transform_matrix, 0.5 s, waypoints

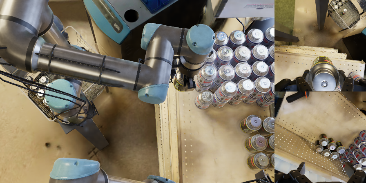R 373 -358 398, 46 4 -89, 0 100 5, 88. L 404 85 276, 0 0 -100, 47 88 0, 66. Camera 57 -122 1312, 16 24 -96, 82 -57 0
right matrix: -0.890 0.001 0.456 0.373 0.022 0.999 0.041 -0.358 -0.455 0.047 -0.889 0.398; gripper: 0.088
left matrix: -0.885 0.466 0.004 0.404 0.466 0.885 -0.001 0.085 -0.004 0.001 -1.000 0.276; gripper: 0.066

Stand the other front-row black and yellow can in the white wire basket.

left matrix: -0.994 -0.109 0.004 0.477 -0.109 0.994 0.001 0.293 -0.004 0.000 -1.000 0.192; gripper: 0.050
